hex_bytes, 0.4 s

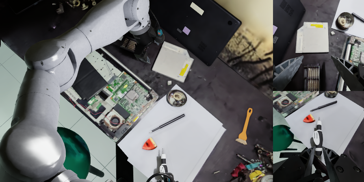R 91 1057 55, -1 88 47, 100 -1 3, 19. L 55 1052 503, 32 94 -15, -41 -1 -91, 80. Camera 1102, 0 95 32, 100 0 0

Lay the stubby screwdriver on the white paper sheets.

7BE8048547BC802867FFF7E57EC8717FD7FC80A078
